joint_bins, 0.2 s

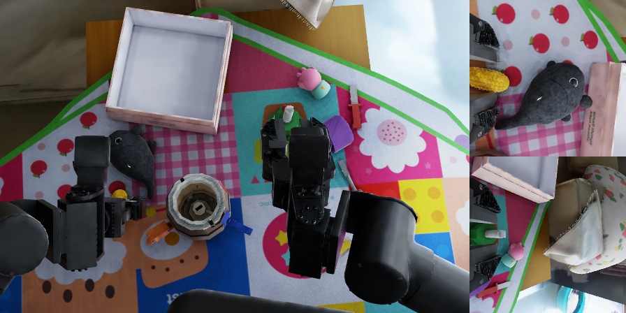R joints -9 -35 49 -126 -61 23 -72, 417 -99 140, 80 -6 -60, -7 -100 0, 27. L joints -11 49 -36 -113 95 49 57, 342 205 19, 32 -4 -95, -13 -99 0, 41. Camera 144 16 1115, 23 -2 -97, -9 -100 0

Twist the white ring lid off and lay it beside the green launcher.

128 128 128 128 128 128 128 86 128 128 128 128 127 129 127 131
